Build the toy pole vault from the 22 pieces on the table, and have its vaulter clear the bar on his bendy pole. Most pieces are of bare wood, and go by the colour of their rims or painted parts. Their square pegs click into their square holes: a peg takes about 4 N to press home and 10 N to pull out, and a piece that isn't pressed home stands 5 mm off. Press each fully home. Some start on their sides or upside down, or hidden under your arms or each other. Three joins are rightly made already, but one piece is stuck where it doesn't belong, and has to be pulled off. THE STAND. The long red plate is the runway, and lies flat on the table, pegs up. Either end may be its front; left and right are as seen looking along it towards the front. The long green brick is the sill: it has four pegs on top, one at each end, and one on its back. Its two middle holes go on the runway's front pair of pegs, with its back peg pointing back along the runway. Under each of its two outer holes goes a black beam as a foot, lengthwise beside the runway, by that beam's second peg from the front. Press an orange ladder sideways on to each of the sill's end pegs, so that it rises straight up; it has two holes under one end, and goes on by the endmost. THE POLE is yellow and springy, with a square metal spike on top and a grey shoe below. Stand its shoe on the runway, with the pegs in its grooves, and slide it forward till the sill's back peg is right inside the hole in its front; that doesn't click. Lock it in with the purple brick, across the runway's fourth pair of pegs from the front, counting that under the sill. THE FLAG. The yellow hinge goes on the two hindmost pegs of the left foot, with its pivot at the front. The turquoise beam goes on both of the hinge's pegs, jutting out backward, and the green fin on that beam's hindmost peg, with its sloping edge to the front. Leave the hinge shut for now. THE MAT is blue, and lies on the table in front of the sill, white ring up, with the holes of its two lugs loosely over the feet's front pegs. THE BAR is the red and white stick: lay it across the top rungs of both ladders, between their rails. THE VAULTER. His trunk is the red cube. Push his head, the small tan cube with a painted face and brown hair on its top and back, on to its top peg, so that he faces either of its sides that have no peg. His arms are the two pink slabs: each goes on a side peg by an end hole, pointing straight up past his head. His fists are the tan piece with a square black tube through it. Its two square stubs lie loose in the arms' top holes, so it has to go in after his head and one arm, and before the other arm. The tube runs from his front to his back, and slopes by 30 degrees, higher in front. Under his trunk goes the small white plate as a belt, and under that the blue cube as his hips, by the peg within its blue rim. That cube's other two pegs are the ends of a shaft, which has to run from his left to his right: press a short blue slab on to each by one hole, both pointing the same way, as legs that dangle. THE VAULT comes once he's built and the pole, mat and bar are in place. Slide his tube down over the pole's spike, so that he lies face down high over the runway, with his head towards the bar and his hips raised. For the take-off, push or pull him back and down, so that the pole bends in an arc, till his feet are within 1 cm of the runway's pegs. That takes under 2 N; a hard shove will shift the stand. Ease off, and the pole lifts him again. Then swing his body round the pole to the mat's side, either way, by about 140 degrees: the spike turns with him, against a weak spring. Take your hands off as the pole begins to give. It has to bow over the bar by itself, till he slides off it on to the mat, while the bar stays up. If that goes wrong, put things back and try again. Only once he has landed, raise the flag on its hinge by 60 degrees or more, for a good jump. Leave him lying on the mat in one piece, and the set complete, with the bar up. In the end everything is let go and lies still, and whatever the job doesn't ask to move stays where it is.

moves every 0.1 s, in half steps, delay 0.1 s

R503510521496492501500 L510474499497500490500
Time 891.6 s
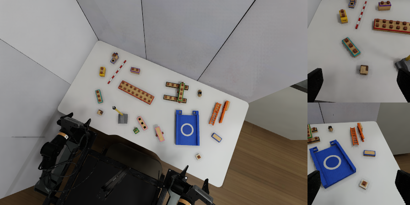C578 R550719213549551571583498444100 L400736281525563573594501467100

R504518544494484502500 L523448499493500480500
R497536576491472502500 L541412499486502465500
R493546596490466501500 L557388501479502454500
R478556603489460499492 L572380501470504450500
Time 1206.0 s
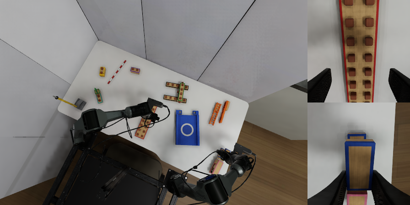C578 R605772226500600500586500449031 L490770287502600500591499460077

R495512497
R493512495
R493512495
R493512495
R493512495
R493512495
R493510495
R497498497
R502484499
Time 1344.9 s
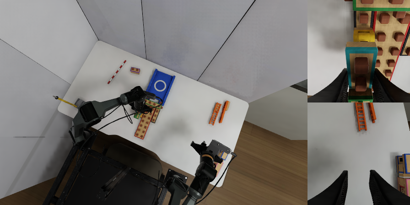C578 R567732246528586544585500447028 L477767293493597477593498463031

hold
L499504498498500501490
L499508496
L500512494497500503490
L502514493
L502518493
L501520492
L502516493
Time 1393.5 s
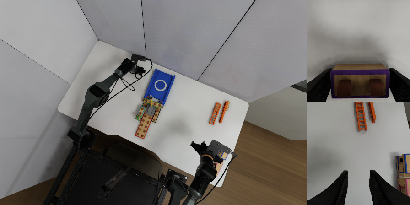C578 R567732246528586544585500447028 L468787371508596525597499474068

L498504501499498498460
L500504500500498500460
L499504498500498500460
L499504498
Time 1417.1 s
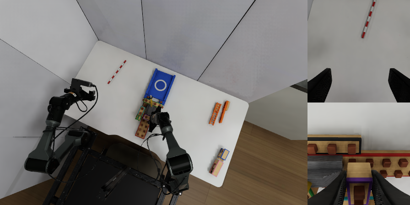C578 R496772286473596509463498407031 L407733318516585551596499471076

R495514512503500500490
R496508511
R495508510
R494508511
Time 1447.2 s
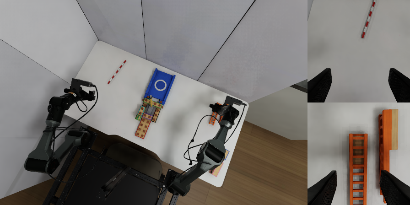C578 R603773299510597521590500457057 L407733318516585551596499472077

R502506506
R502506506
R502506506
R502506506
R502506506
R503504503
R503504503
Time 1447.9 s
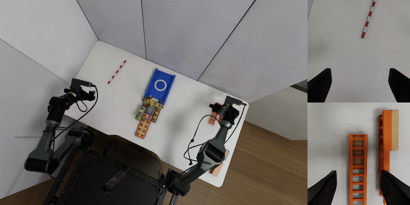C578 R603773299510597521591500458057 L407733318516585551596499472077

R501504504
R501504504
R500504503
R502526506
R504544507
R501546507500502500500
R500546506
R500540506
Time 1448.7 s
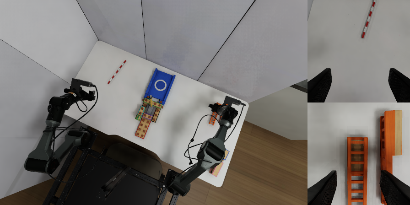C578 R604778300511597522591500458057 L407733318516585551596499472077

R500536506
R500532506
R498522504
R500520506
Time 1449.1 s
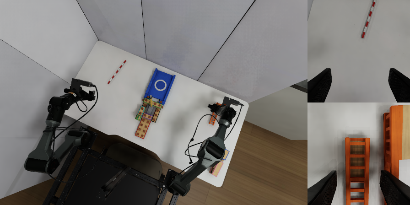C578 R604783301511597521591500457057 L407733318516585551596499472077

R500520506
R498522507
R499520508
R501514510
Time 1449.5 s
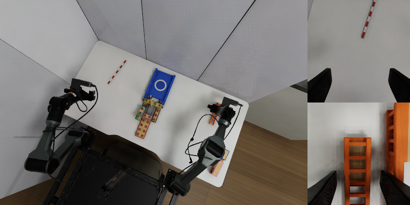C578 R604786301510597521590500457057 L407733318516585551596499472077

R502508509
R501504507
R501502507503500497460
R501502507503500497460
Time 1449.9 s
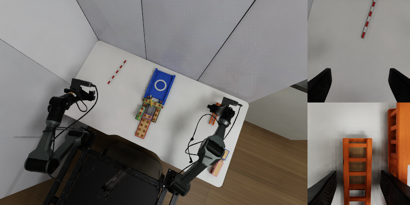C578 R604787301510597521590500457050 L407733318516585551596499472077

R500502506502500499460
R497502503500500500470
R497502503500500500470
R497504503500500500470
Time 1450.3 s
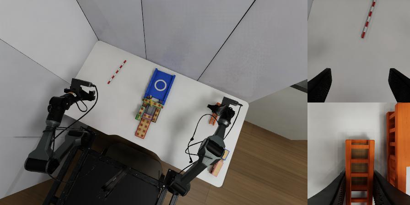C578 R605787302511597522590499457031 L407733318516585551596499472077

R497502503
R497504503
R497504503
R497504503
R497502503
R497502503
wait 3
R500486500
R500468500
R493448501
R486430502
R448420507500502500490
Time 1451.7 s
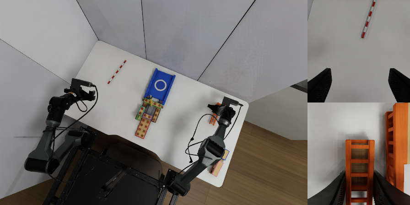C578 R604784301510597521590500457031 L407733318516585551596499472077

R414418513498502501490
R379434509497504503490
R362454502495506504490
R356470492495508504490
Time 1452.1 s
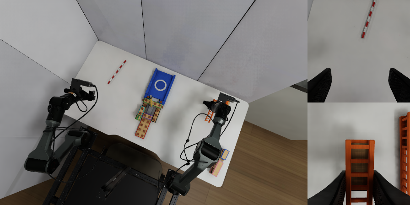C578 R591773304511597521589500455031 L407733318516585551596499472077

R359478487497508503490
R364484480498508501490
R367486477502508499490
R368492469502508499490
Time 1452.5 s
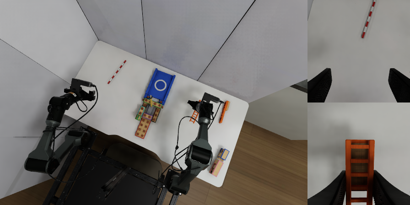C578 R567770302510598517588500452031 L407733318516585551596499472077

R368496460503508497490
R373504451504506499490
R378512444506506498490
R386524438507506499490
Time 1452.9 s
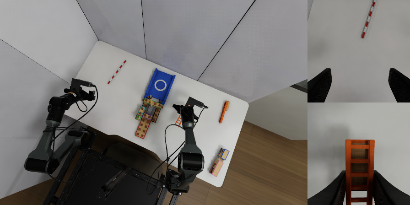C578 R544771295512598517586499449031 L407733318516585551596499472077

R392534432507504499490
R416548443506504500490
R438556456
R466550476
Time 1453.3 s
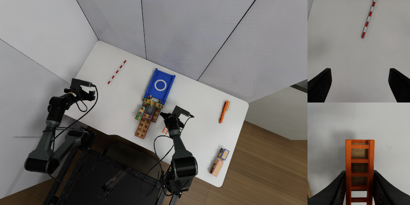C578 R527778284513597519585499447031 L407733318516585551596499472077

R487548488
R496544493
R499540493
R499528493
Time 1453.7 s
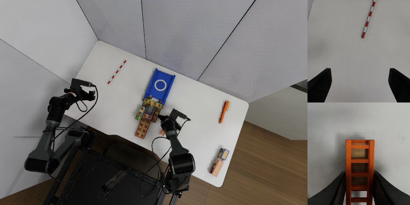C578 R524785283513597521584500446031 L407733318516585551596499472077

R499516493
R499508493
R501506492
R501506492
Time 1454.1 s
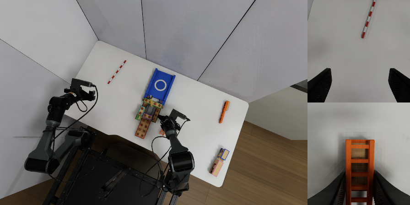C578 R524787283513597521584501446031 L407733318516585551596499472077

R501506492
R501506492
R501506492
R499506493
R499504496
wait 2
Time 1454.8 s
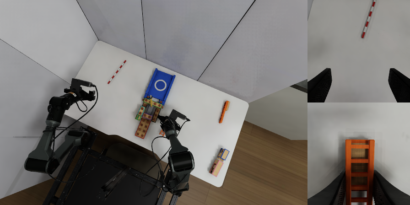C578 R524787283513597520584500446031 L407733318516585551596499472077

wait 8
R500502497500500500515
R500502497500500500515
R500502497500500500512
hold
R501496504
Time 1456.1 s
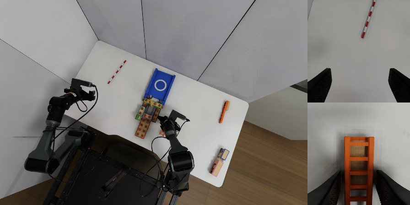C578 R524788282513597520585500447045 L407733318516585551596499472077

R501496504
R501496504
R501496504
R501496504
R501498504
R501498504
R503498503
R503498503
R501498504
R503498503
R503498503
R501498504
R501498504
R501498504
R501498504
R501498504
R503498503
R501498502
R500498503
hold
R499476496
R495456488
R519434494498502504500
R544422499494502508500
R585434519495502512500
R611448537499500517500
